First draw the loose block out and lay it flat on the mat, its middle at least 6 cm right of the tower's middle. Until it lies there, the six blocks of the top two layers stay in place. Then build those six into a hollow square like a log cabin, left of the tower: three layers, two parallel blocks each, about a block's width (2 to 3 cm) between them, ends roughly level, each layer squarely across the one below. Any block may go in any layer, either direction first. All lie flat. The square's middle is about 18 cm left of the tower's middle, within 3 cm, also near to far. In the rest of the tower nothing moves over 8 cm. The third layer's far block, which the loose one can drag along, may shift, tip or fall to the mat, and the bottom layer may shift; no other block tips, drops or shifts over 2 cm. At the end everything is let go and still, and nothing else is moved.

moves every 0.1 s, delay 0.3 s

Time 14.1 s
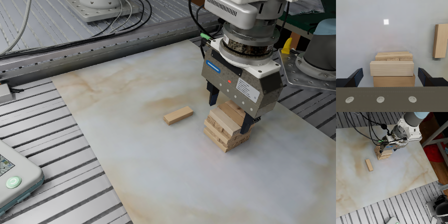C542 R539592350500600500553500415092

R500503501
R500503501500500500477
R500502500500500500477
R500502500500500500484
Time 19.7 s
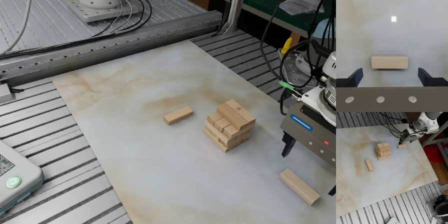C542 R571594323501600500556500417092

R429492580
R441502569
R452507557500502500500
R467509539
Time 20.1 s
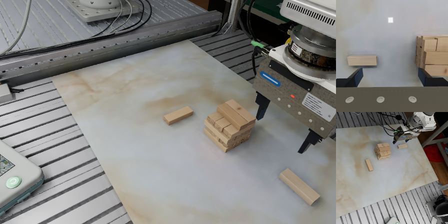C542 R556586339500600500555500416092

R479508525
R488506514
R494504508
R497502504
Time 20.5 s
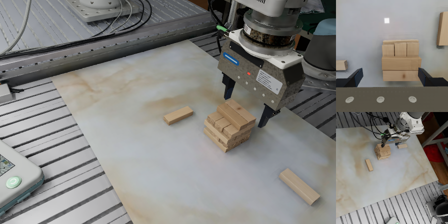C542 R545588352500600500554500416092

R498501502
hold
hold
hold
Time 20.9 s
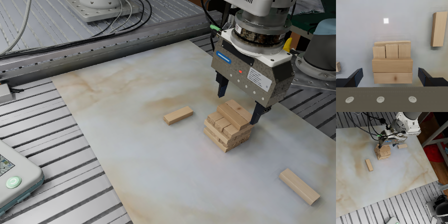C542 R544589354500600500553500415092

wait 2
R500504500
R500509500
R500514500
R500518500
R500516500
R501513500
R501509500
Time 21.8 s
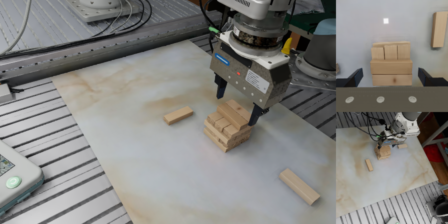C542 R544590354500600500553500415092

R501506500
R501503500
hold
R500501500500500500477
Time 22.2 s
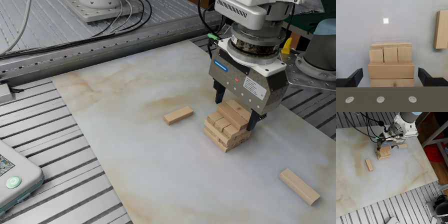C542 R544594354500600500553500415092

R500500500500500500477
R500500500500500500484
R500500500500500500495
R500500500500500500495
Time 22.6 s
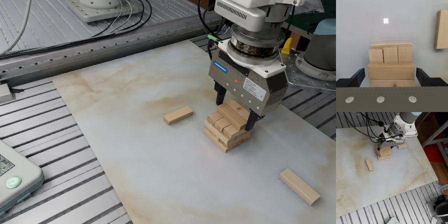C542 R544594354500600500553500415075

R500500500500500500495
R500497500500500500505
R500494500
R499486499
R498477499
R505469484
R513465470
R527470445500499500500
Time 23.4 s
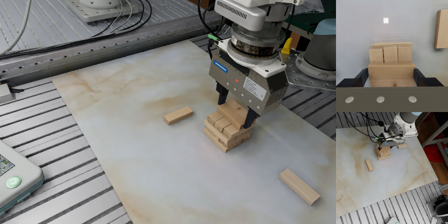C542 R544593354500600500553500415075

R538478425
R546491410500498500500
R551503401
R548526408500497500500
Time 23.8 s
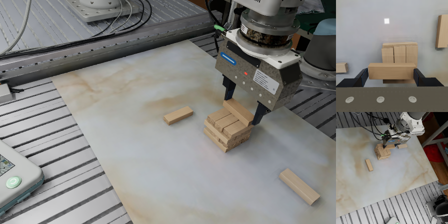C542 R546586348500600500553500415075

R543547419
R531554441
R521556461
R513544478
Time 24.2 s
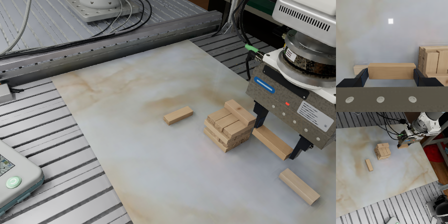C542 R558588323500600500555500416075

R507532488
R504519494
R502511497
R501505499
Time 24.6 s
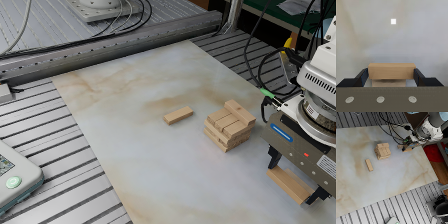C542 R563599314500600500555500417075

R501503499
hold
hold
hold
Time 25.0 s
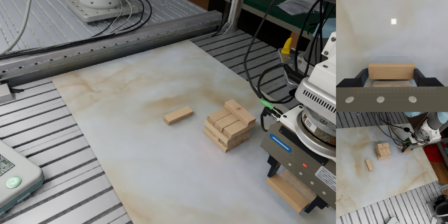C542 R563603313500600500556500417075

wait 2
R500504500
R500508501
R500512501
R500515501
R500514501
R500512500
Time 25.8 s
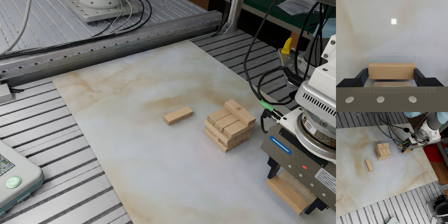C542 R564604313500600500556500417075

R500508500
R500505500
R500502500500499500519
R500501500500499500519
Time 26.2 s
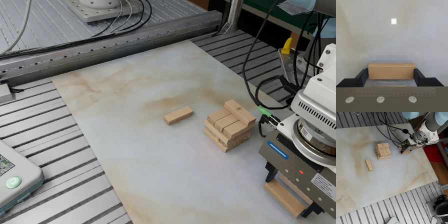C542 R564607313500600500556500417075

R500500500500499500515
hold
hold
hold
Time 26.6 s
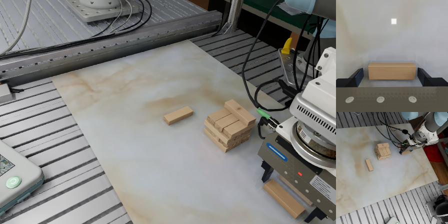C542 R564608313500600500556500417092

R500496500
R500493500
R500485500
R499477500
R498459503
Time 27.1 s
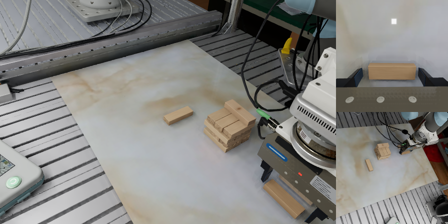C542 R564608313500600500557500417093

R497445507
R489437529500502500500
R482434550
R473449574
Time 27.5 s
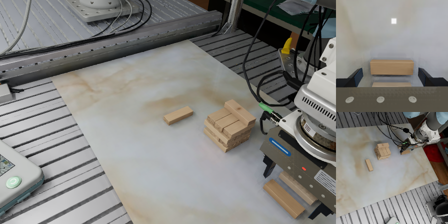C542 R564602314500600500557500418093

R468465592500503500500
R465482601
R465494604
R471503589
